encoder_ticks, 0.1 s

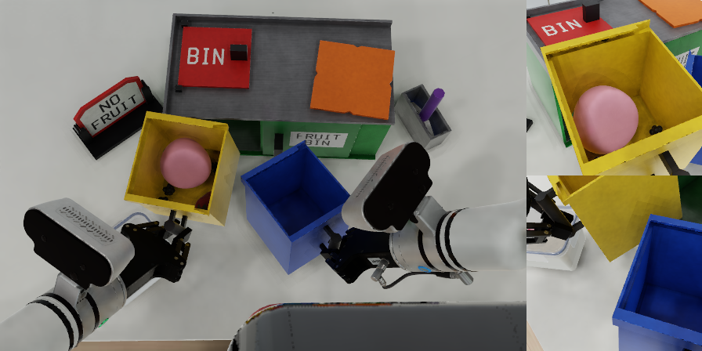R joints 62 75 3 116 31 -29 -112, 234 -48 107, 14 46 -88, 78 -60 -19, 14. L joints -19 -67 -3 -123 39 42 81, 256 149 119, 56 -43 -71, -57 -82 4, 14. Camera 101 44 791, 32 -1 -95, -2 -100 0
2755,2899,2086,3363,2406,1714,775,14,1829,1290,2012,645,2495,2524,2965,14

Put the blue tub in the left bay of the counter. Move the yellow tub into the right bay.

2887,3059,2138,3326,2474,1542,911,0,1819,1446,2007,656,2575,2410,2811,0
